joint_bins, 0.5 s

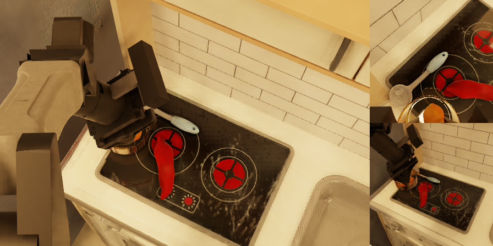R joints 28 123 82 -40 31 72, 389 151 27, 37 -38 -85, -72 -69 0, 37. Camera 144 -85 803, 36 18 -92, 45 -89 0

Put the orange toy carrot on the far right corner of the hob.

128 128 128 128 128 128 126
